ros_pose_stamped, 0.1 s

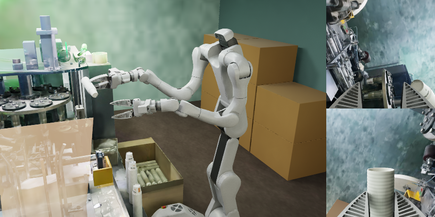R 625 -149 640, 96 28 -4, 8 -38 -92, 41. L 531 25 526, 95 -29 -10, 4 -21 98, 67. Base. Camera 756 1666 1132, -28 -90 -34, -95 30 0
right_pose: {position: {x: 0.6245, y: -0.1487, z: 0.6395}, orientation: {x: -0.650, y: 0.311, z: -0.515, w: 0.465}}
right_gripper: {position: 0.0412}
left_pose: {position: {x: 0.5306, y: 0.0246, z: 0.5258}, orientation: {x: 0.635, y: 0.381, z: 0.450, w: 0.499}}
left_gripper: {position: 0.0673}
base: {forward: 0.0000, left: 0.0000, turn_left: 0.000}

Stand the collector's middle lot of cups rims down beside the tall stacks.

right_pose: {position: {x: 0.6238, y: -0.1436, z: 0.6283}, orientation: {x: -0.641, y: 0.326, z: -0.503, w: 0.480}}
right_gripper: {position: 0.0384}
left_pose: {position: {x: 0.5343, y: 0.0164, z: 0.5323}, orientation: {x: 0.626, y: 0.387, z: 0.446, w: 0.510}}
left_gripper: {position: 0.0689}
base: {forward: -0.0001, left: -0.0001, turn_left: 0.000}
